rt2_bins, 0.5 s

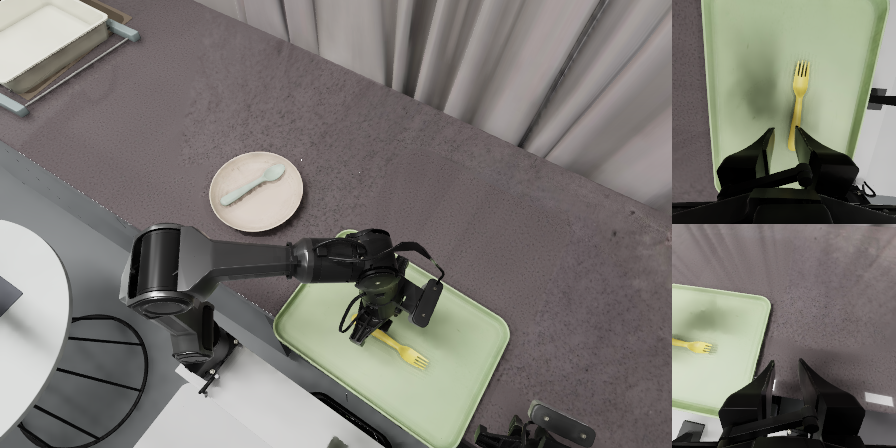R 164 -233 91, 62 10 -78, 16 -99 0, 29. L 202 37 66, 5 -15 -99, -100 -5 -4, 26. Camera -14 -10 802, 38 26 -89, 55 -83 0

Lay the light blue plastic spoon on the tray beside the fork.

0 128 128 128 128 128 128 178 159 161 131 128 125 161 187
